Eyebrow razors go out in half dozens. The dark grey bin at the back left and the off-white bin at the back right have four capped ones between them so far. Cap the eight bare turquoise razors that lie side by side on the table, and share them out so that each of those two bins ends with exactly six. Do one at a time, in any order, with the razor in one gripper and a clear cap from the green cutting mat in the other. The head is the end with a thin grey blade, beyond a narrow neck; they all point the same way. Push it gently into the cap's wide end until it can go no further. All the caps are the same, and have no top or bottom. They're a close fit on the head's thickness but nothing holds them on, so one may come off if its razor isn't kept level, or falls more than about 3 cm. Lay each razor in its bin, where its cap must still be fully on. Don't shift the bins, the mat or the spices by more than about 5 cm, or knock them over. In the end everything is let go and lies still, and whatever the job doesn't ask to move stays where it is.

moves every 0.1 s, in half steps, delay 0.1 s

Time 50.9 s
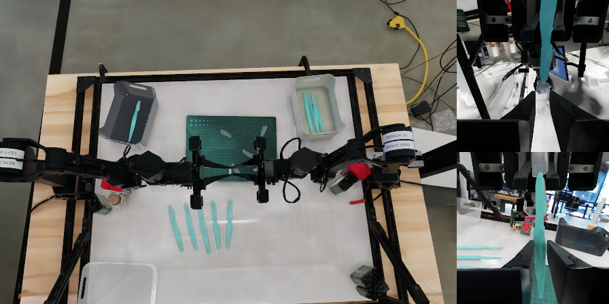C575 R497720292400500496496482598011 L498699288600501504497482598012

R498496500
R502496500
hold
hold
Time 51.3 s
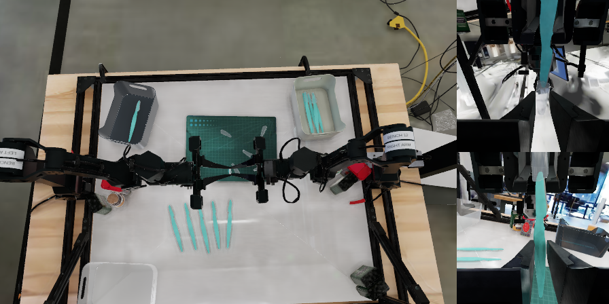C575 R497719292400500496496482598011 L498699288600501504497482598012

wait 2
R500492498
R502484496
R502474494
R502470496
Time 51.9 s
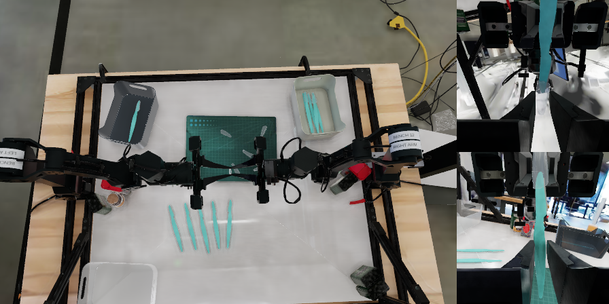C575 R497717292400500496496482598011 L498699288600501503497482598012

R500470494
R498468494
R498472496 L500506502
R498474496 L500508500
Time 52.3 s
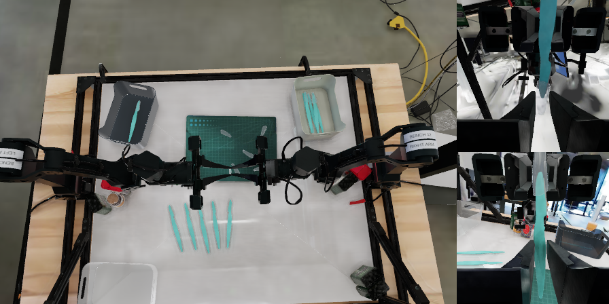C575 R498713291400502496496482598011 L498698287600500503497482598012

R500488498
R500494500
R500494500
R500494500
